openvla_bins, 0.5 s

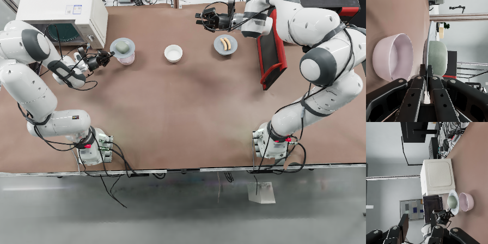R 77 -524 1039, -94 -23 26, 18 33 93, 36. L -436 -422 1264, 76 -54 37, 16 -40 -90, 4. Camera 1202, -1 -29 -96

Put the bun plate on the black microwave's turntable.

128 128 128 128 128 128 104 128 127 127 129 129 128 1
